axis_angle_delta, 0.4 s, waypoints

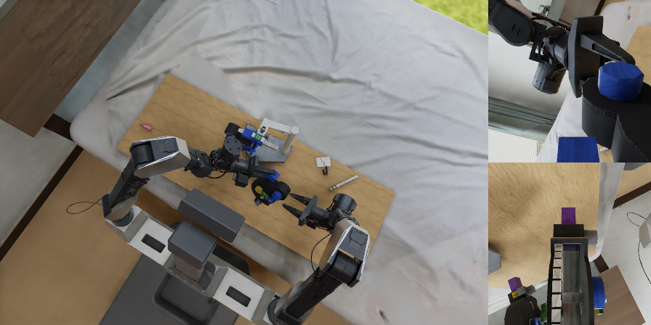R 310 -178 216, -1 93 -36, -90 15 41, 48. L 349 -74 273, 27 -93 -27, -40 15 -91, 22. Camera 148 -81 1229, 20 11 -97, 49 -87 0

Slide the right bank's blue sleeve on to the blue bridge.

right position: -2.4 0.8 -4.4; rotation: -0.06 0.48 -0.87 1.6
left position: 0.0 0.0 -0.1; rotation: 0.45 0.65 -0.61 0.1; gripper: 0.0
